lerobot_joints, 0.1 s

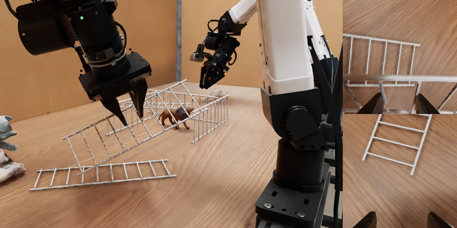R joints -22 117 81 -48 -35 -61, 403 -313 68, 30 49 -82, 68 -71 -18, 41. L joints 25 100 72 -74 23 63, 264 295 111, -2 -45 -89, -59 -72 37, 27. Camera -53 709 243, 49 -84 -24, -87 -50 0
{"right_j1.pos": -22.3, "right_j2.pos": 117.0, "right_j3.pos": 81.1, "right_j4.pos": -48.0, "right_j5.pos": -35.3, "right_j6.pos": -61.3, "right_grip.pos": 45, "left_j1.pos": 24.8, "left_j2.pos": 100.3, "left_j3.pos": 71.6, "left_j4.pos": -74.2, "left_j5.pos": 23.2, "left_j6.pos": 63.3, "left_grip.pos": 30}

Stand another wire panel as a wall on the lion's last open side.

{"right_j1.pos": -24.4, "right_j2.pos": 116.7, "right_j3.pos": 86.7, "right_j4.pos": -49.6, "right_j5.pos": -24.4, "right_j6.pos": -51.0, "right_grip.pos": 46, "left_j1.pos": 23.1, "left_j2.pos": 98.2, "left_j3.pos": 69.9, "left_j4.pos": -73.2, "left_j5.pos": 34.9, "left_j6.pos": 76.0, "left_grip.pos": 16}
